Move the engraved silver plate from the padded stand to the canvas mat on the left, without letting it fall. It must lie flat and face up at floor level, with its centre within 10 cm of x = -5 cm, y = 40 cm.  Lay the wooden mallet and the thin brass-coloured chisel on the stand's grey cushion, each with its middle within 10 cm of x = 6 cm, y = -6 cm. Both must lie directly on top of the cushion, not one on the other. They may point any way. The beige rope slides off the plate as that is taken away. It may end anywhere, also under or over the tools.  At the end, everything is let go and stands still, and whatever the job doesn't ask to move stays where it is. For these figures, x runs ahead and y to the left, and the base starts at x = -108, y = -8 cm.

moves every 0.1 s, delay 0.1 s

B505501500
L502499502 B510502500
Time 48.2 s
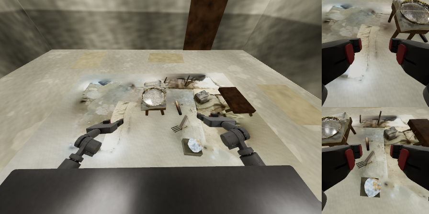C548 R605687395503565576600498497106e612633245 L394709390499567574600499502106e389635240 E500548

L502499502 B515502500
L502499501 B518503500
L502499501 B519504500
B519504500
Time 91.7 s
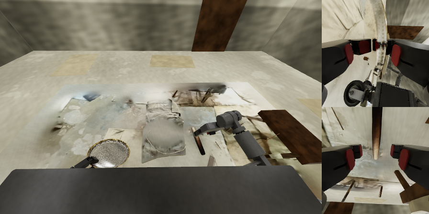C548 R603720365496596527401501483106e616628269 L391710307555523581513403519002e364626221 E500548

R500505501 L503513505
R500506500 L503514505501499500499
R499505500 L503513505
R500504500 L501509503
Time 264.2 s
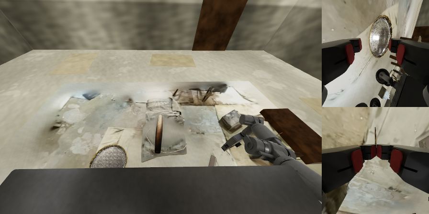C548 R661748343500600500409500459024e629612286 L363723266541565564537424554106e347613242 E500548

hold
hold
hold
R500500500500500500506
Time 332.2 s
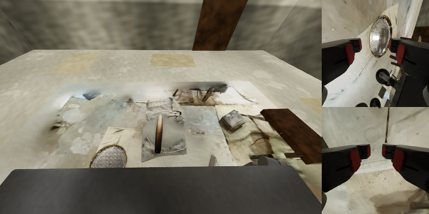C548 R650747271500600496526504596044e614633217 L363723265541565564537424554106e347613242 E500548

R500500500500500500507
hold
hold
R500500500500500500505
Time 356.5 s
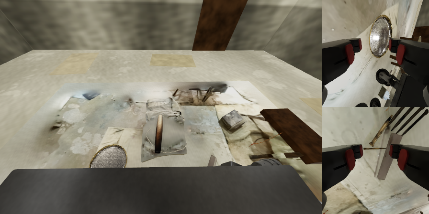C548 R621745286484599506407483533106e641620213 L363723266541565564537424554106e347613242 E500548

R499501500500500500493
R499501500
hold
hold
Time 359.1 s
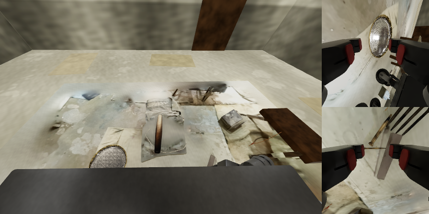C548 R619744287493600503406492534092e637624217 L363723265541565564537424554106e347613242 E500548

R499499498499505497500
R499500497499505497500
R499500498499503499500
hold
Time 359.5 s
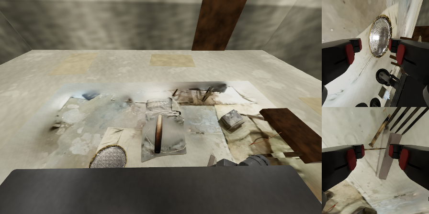C548 R619743286496600502408496540091e635625217 L363723265541565564537424554106e347613242 E500548

hold
hold
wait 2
R500498499501499502500
R499496499502498505500
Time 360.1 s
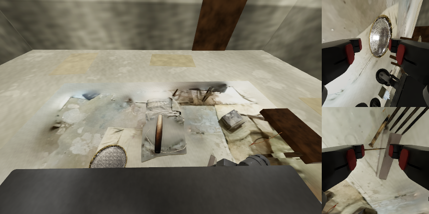C548 R619743286495600502409494540094e636624216 L363723265541565564537424554106e347613242 E500548

R501498499502497506506
R504500500503496505508
R503501500502497504500
R503502499501498504507
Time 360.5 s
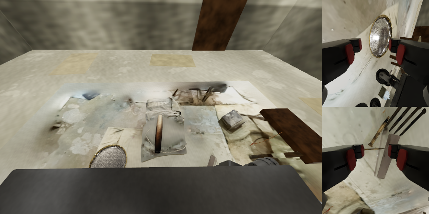C548 R619743285487599505407486535101e640621213 L363723265541565564537424554106e347613242 E500548

R502503500502498505500
R501503500502499504500
R501502499501500503500
R500501499
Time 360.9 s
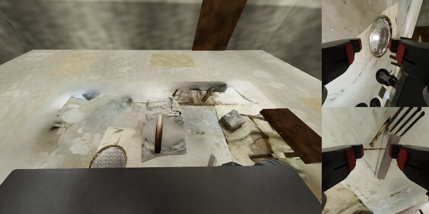C548 R620743286481598507408480533104e642619212 L363723265541565564537424554106e347613242 E500548

hold
hold
hold
hold
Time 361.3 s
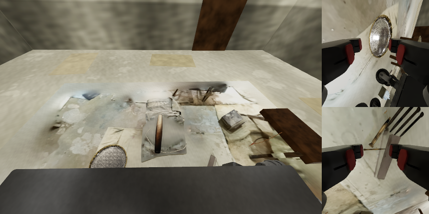C548 R620743286481598507408480533102e643619212 L363723265541565564537424554106e347613242 E500548

hold
hold
hold
hold
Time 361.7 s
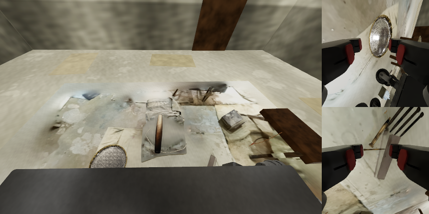C548 R620743285481598507408480533102e643619212 L363723265541565564537424554106e347613242 E500548

hold
hold
hold
hold
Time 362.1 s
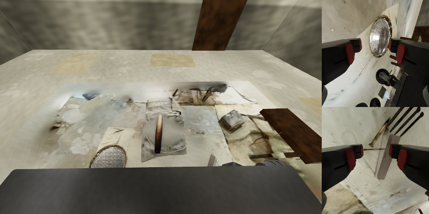C548 R620743286481598507408480533097e643619212 L363723265541565564537424554106e347613242 E500548

hold
hold
hold
hold
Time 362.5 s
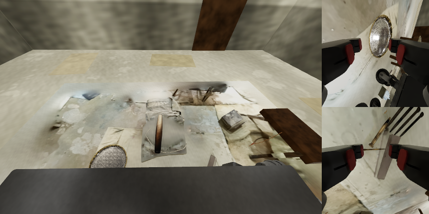C548 R620743285481598507408480533097e643619212 L363723265541565564537424554106e347613242 E500548

hold
hold
hold
hold
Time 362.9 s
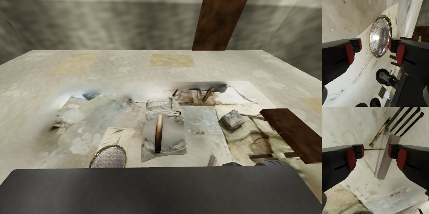C548 R620743285481598507408480533103e643619212 L363723265541565564537424554106e347613242 E500548

hold
hold
hold
hold
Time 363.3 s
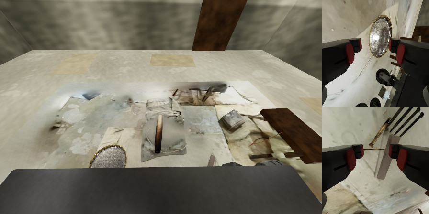C548 R620743285481598507408480533102e643619212 L363723265541565564537424554106e347613242 E500548

hold
hold
hold
hold
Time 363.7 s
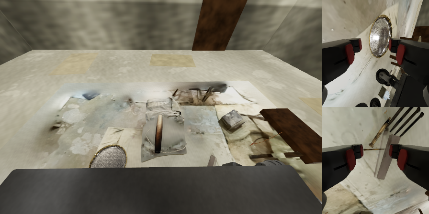C548 R620743285481598507408480533103e643619212 L363723265541565564537424554106e347613242 E500548

hold
hold
hold
hold
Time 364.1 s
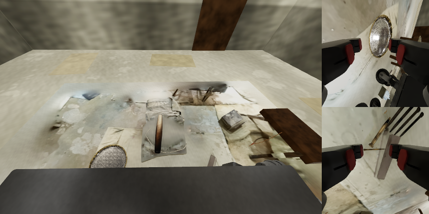C548 R620743285481598507408480533102e643619212 L363723265541565564537424554106e347613242 E500548

hold
hold
hold
hold
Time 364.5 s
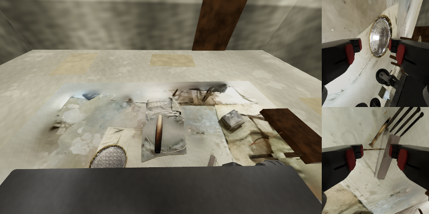C548 R620743285481598507408480533097e643619212 L363723265541565564537424554106e347613242 E500548

hold
hold
hold
hold
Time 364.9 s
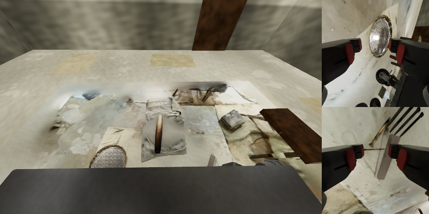C548 R620743285481598507408480533100e643619212 L363723265541565564537424554106e347613242 E500548

hold
hold
hold
R500501501500500500506
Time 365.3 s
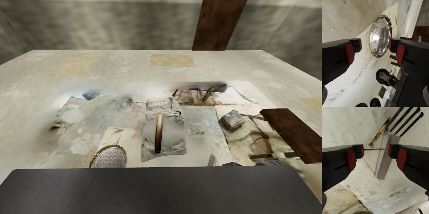C548 R620743285481598507408479533104e643619212 L363723265541565564537424554106e347613242 E500548

R500501500
hold
hold
hold
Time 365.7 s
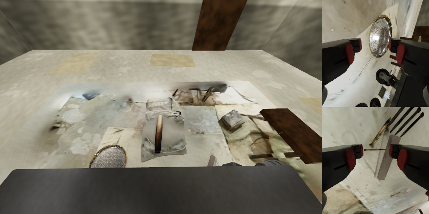C548 R620744285481598507408480533104e643619212 L363723265541565564537424554106e347613242 E500548

hold
hold
hold
hold
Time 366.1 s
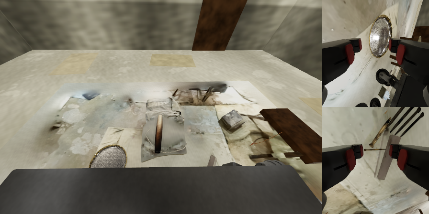C548 R620744285481598507408480533103e643619212 L363723265541565564537424554106e347613242 E500548

hold
hold
hold
hold
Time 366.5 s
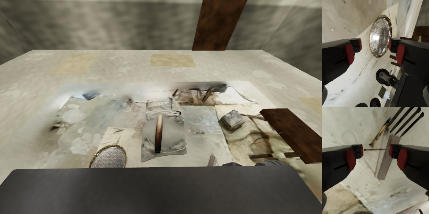C548 R620744285481598507408480533100e643619212 L363723265541565564537424554106e347613242 E500548

hold
hold
hold
hold
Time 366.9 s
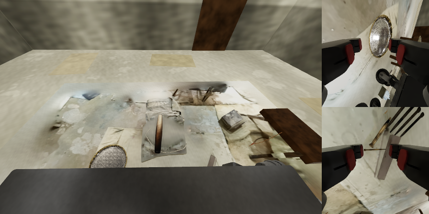C548 R620744285481598507408480533097e643619212 L363723265541565564537424554106e347613242 E500548

hold
hold
hold
hold
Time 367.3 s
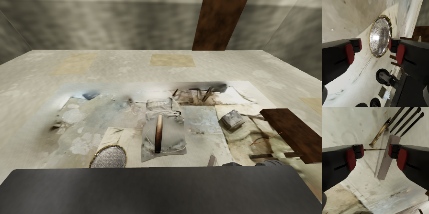C548 R620744285481598507408480533099e643619212 L363723265541565564537424554106e347613242 E500548

hold
hold
hold
hold
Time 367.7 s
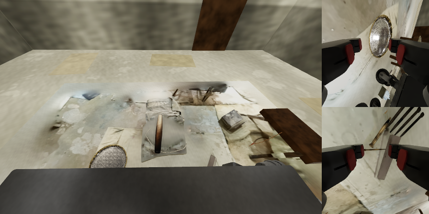C548 R620744285481598507408480533103e643619212 L363723265541565564537424554106e347613242 E500548

hold
hold
hold
hold
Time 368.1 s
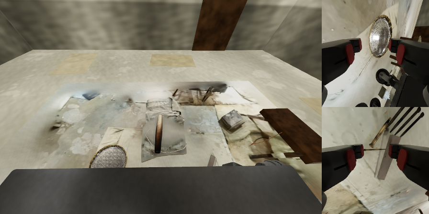C548 R620744285481598507408480533101e643619212 L363723265541565564537424554106e347613242 E500548

hold
hold
hold
hold
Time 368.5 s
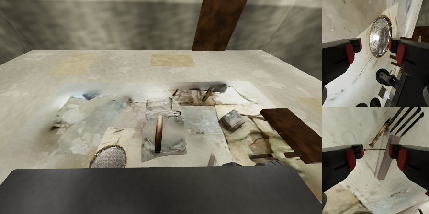C548 R620744285481598507408480533104e643619212 L363723265541565564537424554106e347613242 E500548

hold
hold
hold
hold
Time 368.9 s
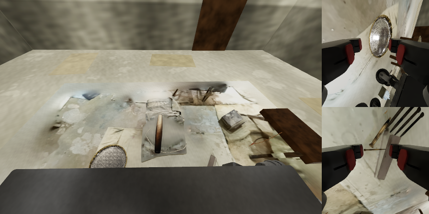C548 R620744285481598507408480533103e643619212 L363723265541565564537424554106e347613242 E500548

hold
hold
hold
hold
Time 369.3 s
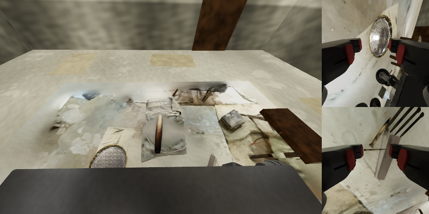C548 R620744285481598507408480533097e643619212 L363723265541565564537424554106e347613242 E500548

hold
hold
hold
R501500501500500500496
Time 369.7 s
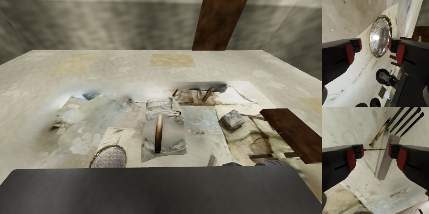C548 R620744285481598507408480533099e643619212 L363723265541565564537424554106e347613242 E500548

R502500501
R502501500501500501500
R502502499501500502495
R502502500
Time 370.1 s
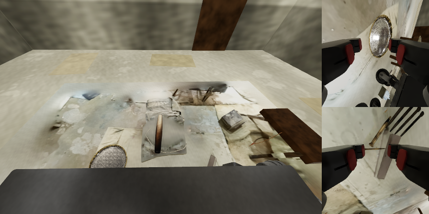C548 R621744286479597508408478533089e643619211 L363723265541565564537424554106e347613242 E500548

R501502500500500501505
hold
hold
hold
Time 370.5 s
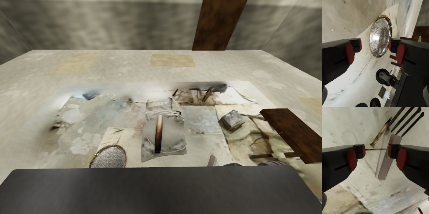C548 R621744285478597507408477533092e644618211 L363723265541565564537424554106e347613242 E500548

hold
R500500500500500500495
R501500500500500500495
R501500500500500500505
hold
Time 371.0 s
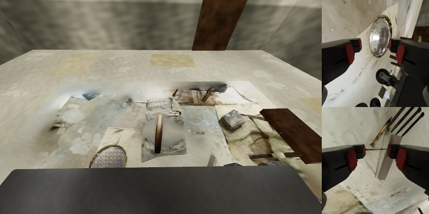C548 R621744285478597507408477533084e644618211 L363723265541565564537424554106e347613242 E500548

hold
hold
hold
hold
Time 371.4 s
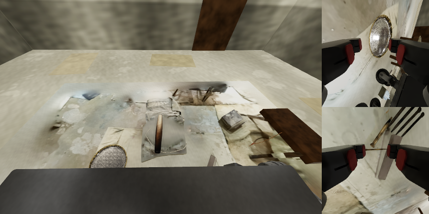C548 R621744285478597507408477533085e644618211 L363723265541565564537424554106e347613242 E500548

hold
hold
hold
hold
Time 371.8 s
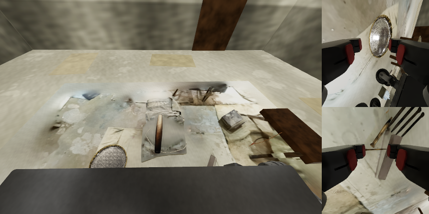C548 R621744285478597507408477533085e644618211 L363723265541565564537424554106e347613242 E500548

hold
hold
hold
hold
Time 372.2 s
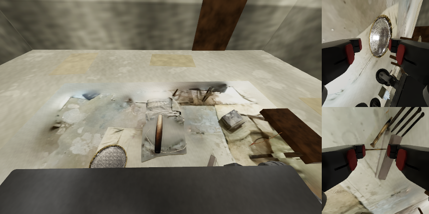C548 R621744285478597507408477533084e644618211 L363723265541565564537424554106e347613242 E500548

hold
hold
hold
hold
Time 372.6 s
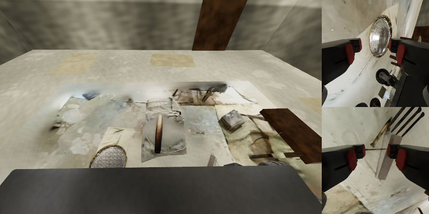C548 R621744285478597507408477533083e644618211 L363723265541565564537424554106e347613242 E500548

hold
hold
hold
hold
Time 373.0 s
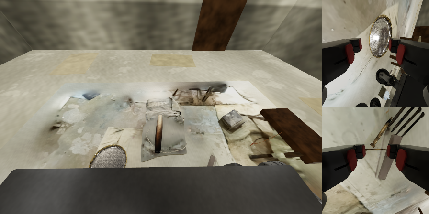C548 R621744285478597507408477533082e644618211 L363723265541565564537424554106e347613242 E500548

hold
hold
hold
hold
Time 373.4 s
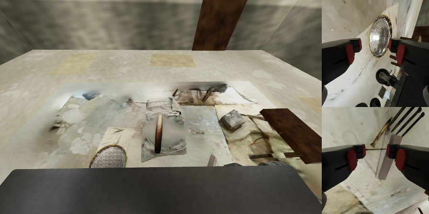C548 R621744285478597507408477533084e644618211 L363723265541565564537424554106e347613242 E500548

R500500500500500500505
R500501500
R500501500
hold
